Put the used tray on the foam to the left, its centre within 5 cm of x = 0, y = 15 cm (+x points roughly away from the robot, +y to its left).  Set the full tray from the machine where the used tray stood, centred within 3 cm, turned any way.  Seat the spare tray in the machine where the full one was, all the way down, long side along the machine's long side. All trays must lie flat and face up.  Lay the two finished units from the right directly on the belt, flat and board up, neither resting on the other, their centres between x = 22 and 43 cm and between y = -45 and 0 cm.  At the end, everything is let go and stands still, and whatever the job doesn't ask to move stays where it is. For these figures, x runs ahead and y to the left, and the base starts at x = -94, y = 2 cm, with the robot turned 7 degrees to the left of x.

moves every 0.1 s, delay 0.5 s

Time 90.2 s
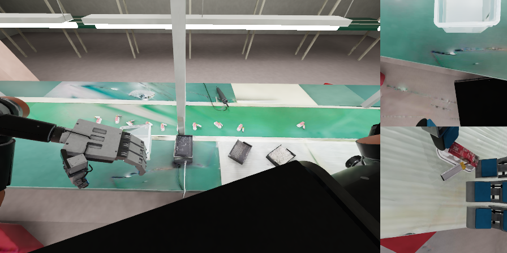C550 R742662317507600492414509550026e667569318 L430607289450586491565544562135e366594263 E483549

R457502542500490501500
R453501546500490501500
R452501548501489500500
R451501548501488500500
R452502546501489501500
R451502548501489501500
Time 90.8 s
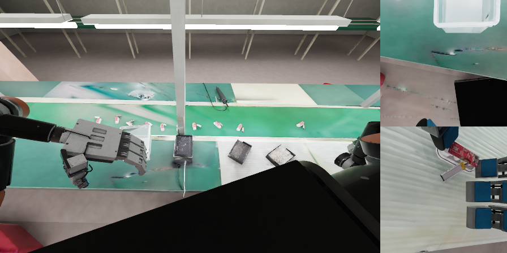C550 R729662329508599493409510540026e665568320 L430607289450586491565544562135e366594263 E483549

R452501547500489501500
R452500547500489501500
R452500547501488500500
R451501547501488500500
R451501548501489501500
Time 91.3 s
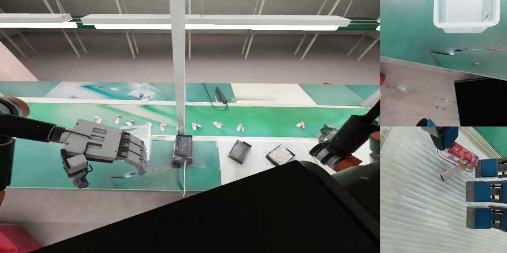C550 R703663355509599495402510519026e658569326 L430607289450586491565544562135e366594263 E483549

R451500548501489501500
R451501547500488500500
R453502545500489500500
R461505537501491501500
R470508529501493501500
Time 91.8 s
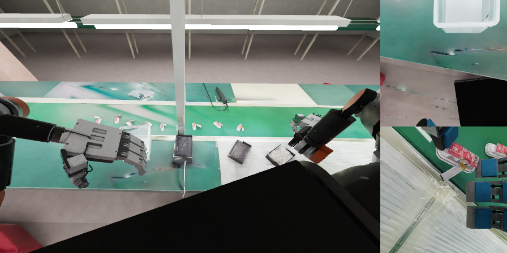C550 R677663380509600497400509497026e648571333 L430607289450586491565544562135e366594263 E483549

R483511516500496500500
R492513506
R498509502
R499505500
R500502500500500500540
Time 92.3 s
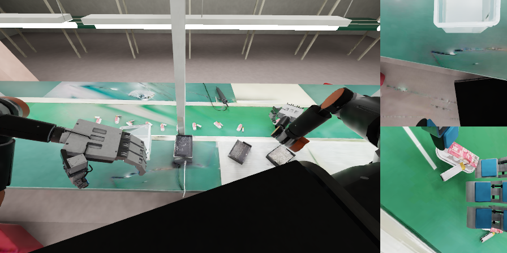C550 R654665403509600500403509478026e636575339 L430607289450586491565544562135e366594263 E483549

R500501500500500500540
R500500500500500500517
hold
hold
hold
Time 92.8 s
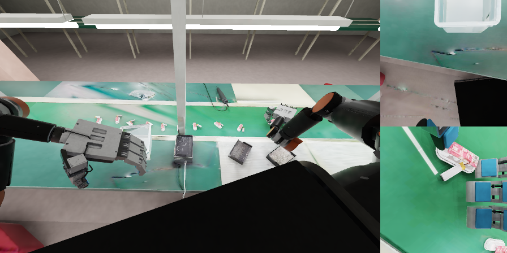C550 R650669406509600500403509476035e632579339 L430607289450586491565544562135e366594263 E483549

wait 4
R500497500
R500493500
R501484498
R502478497
R504471491
R506465484
R507464480
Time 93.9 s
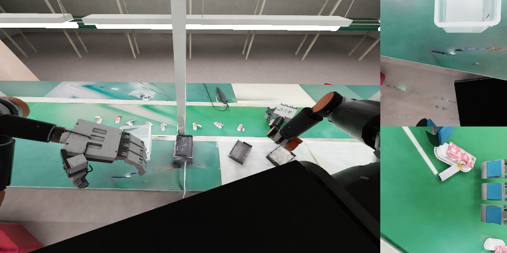C550 R650669406509600500403509476058e633578339 L430607289450586491565544562135e366594263 E483549

R508466478
R506476484
R504485490
R502493496
hold
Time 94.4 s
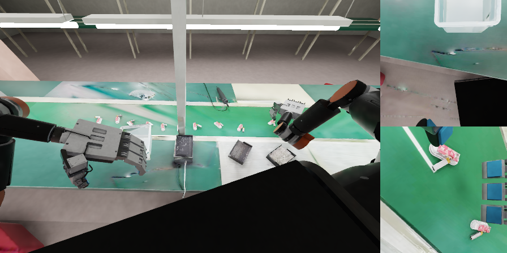C550 R652654401509600500403509476059e639566338 L430607289450586491565544562135e366594263 E483549

hold
hold
hold
hold
hold
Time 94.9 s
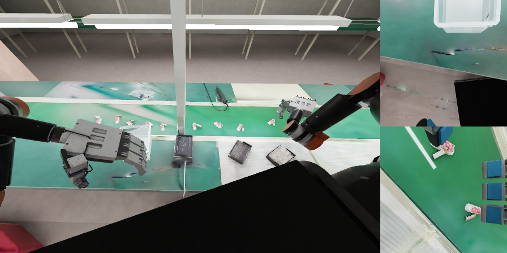C550 R654645395509600500403509476059e646558335 L430607289450586491565544562135e366594263 E483549

hold
hold
hold
hold
hold
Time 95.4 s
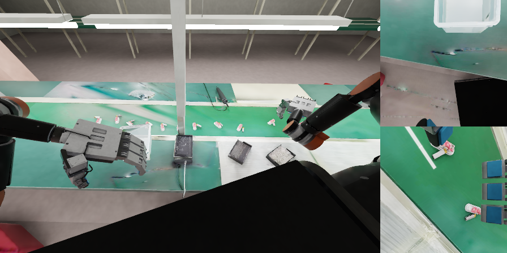C550 R654645395509600500403509476059e646558335 L430607289450586491565544562135e366594263 E483549

hold
hold
hold
hold
hold
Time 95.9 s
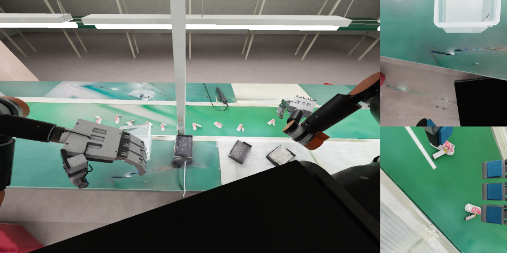C550 R654645395509600500403509476059e646558335 L430607289450586491565544562135e366594263 E483549

done
